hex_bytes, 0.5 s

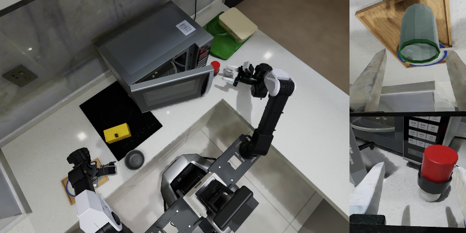R 288 791 553, -91 7 40, 40 1 91, 80. L -387 839 7, -33 94 -6, 21 1 -98, 68. Camera 926, 0 94 34, 100 0 0

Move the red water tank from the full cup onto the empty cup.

7559248B491F8807B6347800800800800800800530
